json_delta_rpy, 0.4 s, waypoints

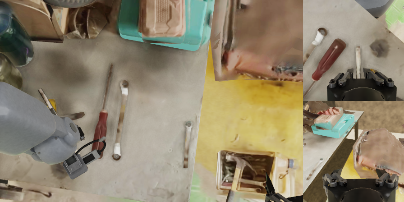R 303 -332 148, 79 20 -58, 25 -97 0, 90. L 336 204 20, 13 10 -99, -61 80 0, 27. Camera 175 -32 1165, 25 3 -97, 11 -99 0

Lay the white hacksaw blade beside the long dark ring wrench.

{"left": {"position": {"x": 0.0, "y": -0.1, "z": 0.2}, "rotation": {"roll": 0.0, "pitch": -0.1, "yaw": -0.1}, "grip": 0.00}}
